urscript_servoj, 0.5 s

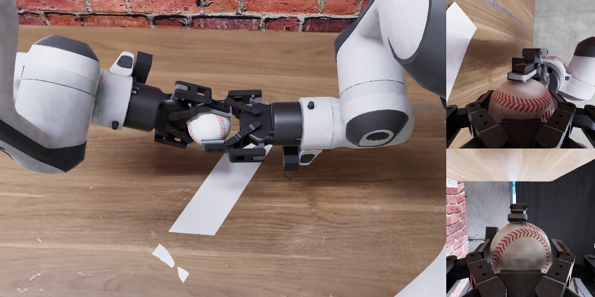R joints 8 15 -8 -146 91 90 -26, 391 2 193, 1 100 -3, -100 1 0, 71. L joints -1 3 -8 -148 -87 113 13, 396 -14 190, 0 -93 -36, 2 -36 93, 70. Camera -72 -20 799, 57 0 -82, -1 -100 0
servoj([0.1466, 0.2687, -0.1417, -2.5544, 1.5853, 1.5710, -0.4606]) # right
rq_move(41) # right
servoj([-0.0112, 0.0545, -0.1417, -2.5891, -1.5108, 1.9746, 0.2237]) # left
rq_move(44) # left

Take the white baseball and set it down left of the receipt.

servoj([0.1407, 0.2603, -0.1417, -2.5593, 1.5777, 1.5727, -0.4559]) # right
rq_move(160) # right
servoj([-0.0231, 0.0579, -0.1441, -2.5943, -1.5149, 2.0066, 0.2469]) # left
rq_move(166) # left
